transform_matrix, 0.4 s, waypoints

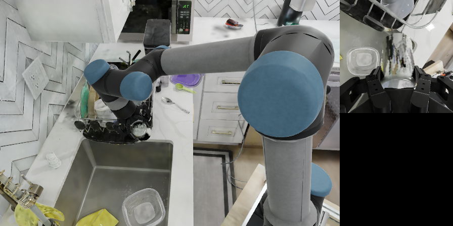R 521 155 160, -20 -28 -94, -28 -90 33, 56. Camera 48 516 814, 48 -53 -70, -74 -67 0
matrix: 0.937 -0.284 -0.202 0.521 -0.333 -0.901 -0.278 0.155 -0.103 0.328 -0.939 0.160; gripper: 0.056

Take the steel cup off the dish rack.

matrix: 0.900 -0.432 -0.057 0.457 -0.423 -0.835 -0.352 0.149 0.105 0.341 -0.934 0.213; gripper: 0.016
